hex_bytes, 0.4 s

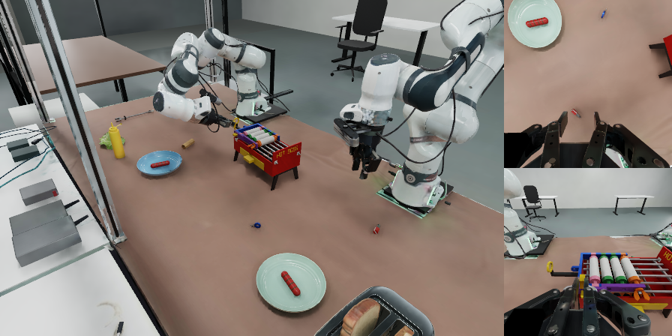R -91 598 1264, 69 50 52, 59 1 -81, 9. L 341 565 842, 0 100 0, -25 0 97, 45. Camera 806, 0 55 84, 100 0 0

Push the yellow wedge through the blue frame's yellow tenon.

7D18078257F97EA802FFC80080080080080080076D
